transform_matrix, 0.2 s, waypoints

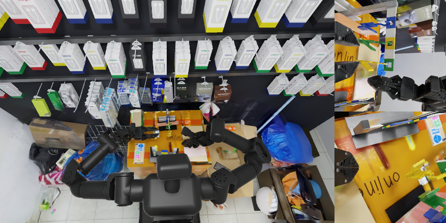R 323 -101 82, 15 44 -89, 92 -39 -4, 0. L 379 87 148, 17 -95 -26, -98 -18 0, 30. Camera -81 25 1275, 48 -1 -88, -1 -100 0
right matrix: 0.363 0.920 0.149 0.323 0.810 -0.390 0.438 -0.101 0.461 -0.038 -0.887 0.082; gripper: 0.000
left matrix: 0.044 -0.984 0.174 0.379 -0.257 -0.179 -0.950 0.087 0.965 -0.003 -0.261 0.148; gripper: 0.030

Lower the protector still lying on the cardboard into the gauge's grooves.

right matrix: 0.392 0.909 0.141 0.321 0.826 -0.416 0.381 -0.098 0.405 -0.033 -0.914 0.065
left matrix: 0.044 -0.984 0.174 0.380 -0.257 -0.179 -0.950 0.087 0.965 -0.003 -0.261 0.148; gripper: 0.031
